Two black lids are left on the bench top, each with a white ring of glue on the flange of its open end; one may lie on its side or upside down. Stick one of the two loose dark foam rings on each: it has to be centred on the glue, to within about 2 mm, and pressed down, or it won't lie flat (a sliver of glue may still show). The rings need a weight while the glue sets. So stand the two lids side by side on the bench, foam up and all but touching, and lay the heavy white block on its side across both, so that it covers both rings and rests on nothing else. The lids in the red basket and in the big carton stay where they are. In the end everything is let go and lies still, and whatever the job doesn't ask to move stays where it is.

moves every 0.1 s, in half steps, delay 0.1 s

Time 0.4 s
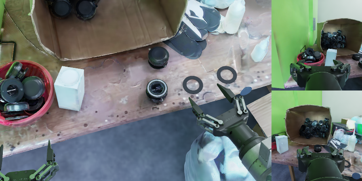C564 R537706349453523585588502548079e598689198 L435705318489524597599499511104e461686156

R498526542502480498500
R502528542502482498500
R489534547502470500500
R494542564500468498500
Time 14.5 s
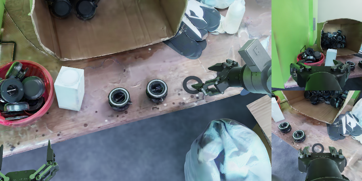C564 R544730370454578541568501573073e633657269 L435705318489524597599499511104e461686156

R571512531486500481500
R567508531488500483500
R548506521491502487500e494438542
R538506518493502489500
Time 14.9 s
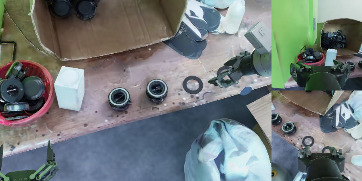C564 R556732374464587533568501573073e634640281 L435705318489524597599499511104e461686156

R531510515495500491500
R525512512495500493500
R521512508495500493500
R517508508496502496500
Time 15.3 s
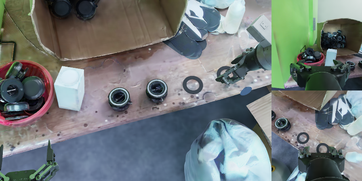C564 R561734377469590529568500573073e632634285 L435705318489524597599499511104e461686156

R515506508496502496500
R516508506
R515506508496500496500
R514508505
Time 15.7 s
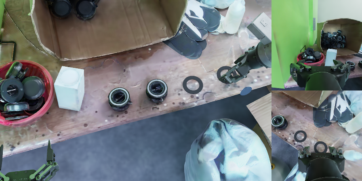C564 R564736378471592527568500573073e631631288 L435705318489524597599499511104e461686156

R506502505
R504502500e497490506
Re497490506
R502498504
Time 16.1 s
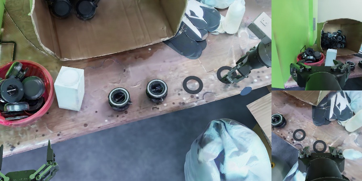C564 R565737378472593526568500573073e630630289 L435705318489524597599499511104e461686156

R500498504
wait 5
R500512504
R499526506
R502530502
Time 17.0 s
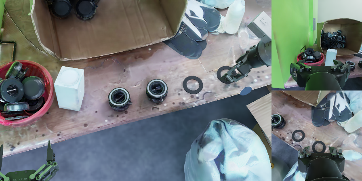C564 R565738379472592527568500573073e630630290 L435705318489524597599499511104e461686156

R504524498e489492515
R504516498e491484515
R504512500
R502506502500500498476
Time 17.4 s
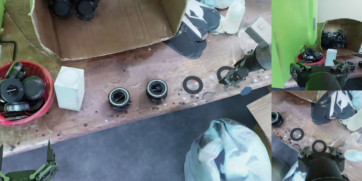C564 R565742379472592526568500573073e628629292 L435705318489524597599499511104e461686156

R500504500498500500476
R502502498498500500482
R504504496498500498491
R505504494500500498492
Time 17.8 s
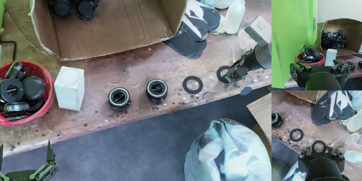C564 R564742380472592526568500573057e627629293 L435705318489524597599499511104e461686156

R505504494500500498492
R481474486
R456442478
R428440479
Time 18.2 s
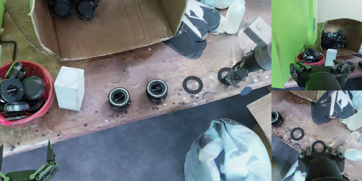C564 R563740378474593526569499572057e628628293 L435705318489524597599499511104e461686156

R422460478e488470519
R424480471
R449484483
R449484483
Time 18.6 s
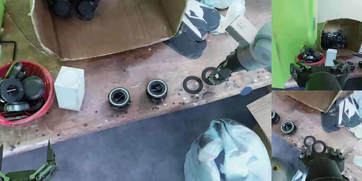C564 R550733373473593526569500573057e626623295 L435705318489524597599499511104e461686156

R444482479e480474522
R422476472e473474528
R447482483
R449484483
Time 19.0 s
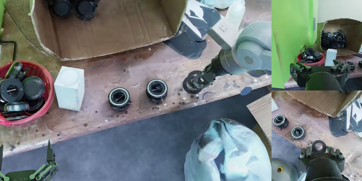C564 R539730369473593526569500573057e622620299 L435705318489524597599499511104e461686156

R442482480
R426478473e467474529
R448482481e469466525
R461482490
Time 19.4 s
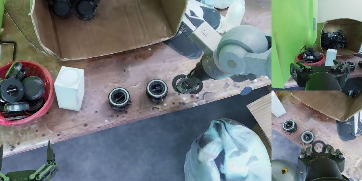C564 R528728365473593526569500573057e618618303 L435705318489524597599499511104e461686156

R465486491
R461486488
R465486491e472466517
R473488491e470456517
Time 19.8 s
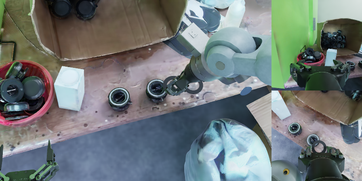C564 R522726362473593526569500573057e614615306 L435705318489524597599499511104e461686156

R482490496
R484492496
R482492496e477470510
R480490496e473460511
